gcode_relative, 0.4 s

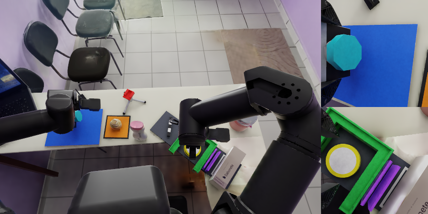R 307 -226 60, 2 -13 -99, -99 12 -3, 83. L 458 347 69, 9 34 -94, -99 -10 -13, 90. Camera 81 -72 919, 45 -2 -89, -4 -100 0

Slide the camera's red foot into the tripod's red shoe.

T1 G91 G1 X0.0 Y0.0 Z0.0 A0.0 B0.0 C0.0 S82.8
T2 G91 G1 X-5.1 Y4.1 Z-3.5 A3.3 B2.9 C-2.7 S49.4
